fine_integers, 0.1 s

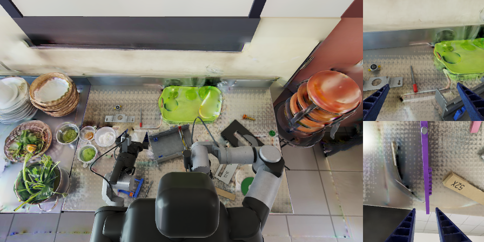R 168 -118 82, -25 -6 -97, 23 -97 1, 32. L 441 214 151, 96 -16 -25, -16 -99 2, 103. Camera 44 -2 1171, 41 -2 -91, 0 -100 2
16838,-11813,8197,30610,3482,-4021,3166,44128,21424,15112,23938,-1721,18497,10340

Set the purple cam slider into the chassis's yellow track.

16784,-12011,7692,30612,3480,-4037,3118,44128,21424,15112,23938,-1721,18497,10340
